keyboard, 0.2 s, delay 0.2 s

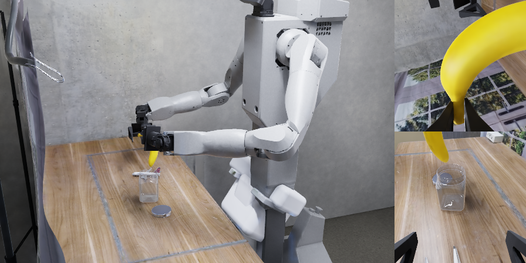R -267 771 1997, 10 35 -93, -99 0 -11, 88. L -231 658 1756, -55 16 82, -10 96 -25, 10. Camera 968, 0 34 94, 100 0 0

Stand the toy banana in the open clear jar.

R> z2 L> a3 f2 s4 i1 j1 x10
